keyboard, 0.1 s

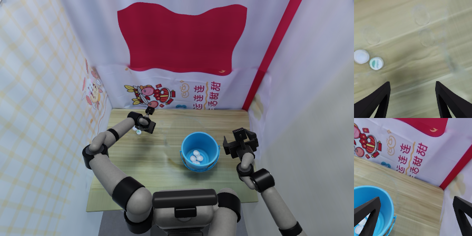R 249 750 399, -11 35 93, 93 -29 22, 89. L -178 1031 601, 11 93 34, 94 2 -35, 55. Camera 1179, 0 84 54, 100 1 0

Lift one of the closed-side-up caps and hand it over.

L> a4 f5 w2 q1
